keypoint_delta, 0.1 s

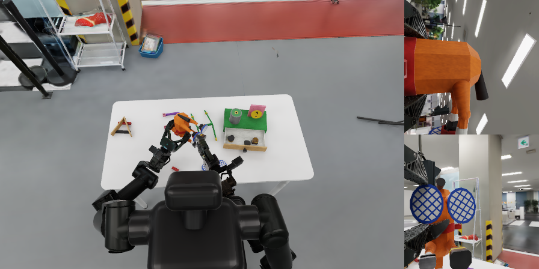R -21 973 502, -46 0 89, 0 100 0, 62. L -83 1014 618, 56 -40 73, 79 0 -61, 72. Camera 1280, 0 88 47, 100 0 0

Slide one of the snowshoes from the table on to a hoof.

R499499500500533499500463500 L500501500468500524534499474
